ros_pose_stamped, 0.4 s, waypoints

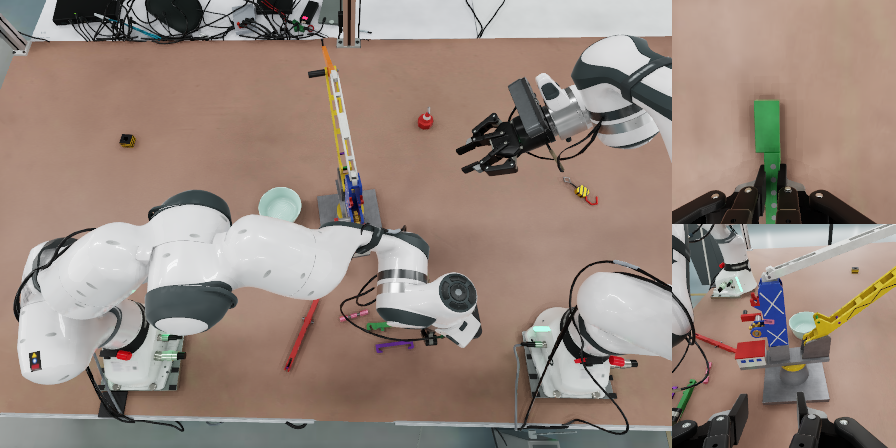R 336 -243 304, -14 80 -58, 99 13 -5, 45. L 34 -180 13, 0 0 -100, -100 -8 0, 12. Camera -124 9 1060, 38 3 -93, 2 -100 -3
right_pose: {position: {x: 0.3356, y: -0.2427, z: 0.3036}, orientation: {x: -0.594, y: -0.660, z: -0.284, w: 0.362}}
right_gripper: {position: 0.0452}
left_pose: {position: {x: 0.0339, y: -0.1801, z: 0.0131}, orientation: {x: -0.736, y: 0.677, z: -0.001, w: 0.000}}
left_gripper: {position: 0.0123}

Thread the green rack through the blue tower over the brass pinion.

right_gripper: {position: 0.0457}
left_pose: {position: {x: 0.0379, y: -0.1783, z: 0.0603}, orientation: {x: -0.735, y: 0.678, z: -0.002, w: 0.000}}
left_gripper: {position: 0.0003}
